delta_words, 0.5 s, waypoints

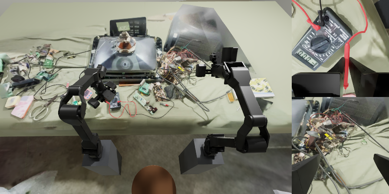R 336 600 561, -4 67 74, 100 2 3, 86. L -249 803 487, 3 100 -3, -56 -1 -83, 5. Camera 874, 0 84 54, 100 0 0

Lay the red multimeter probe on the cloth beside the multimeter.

R right 0 tipaway 0 L left 54 down 11 near 31 tipnear 1 cw 12 tipright 1 close 5
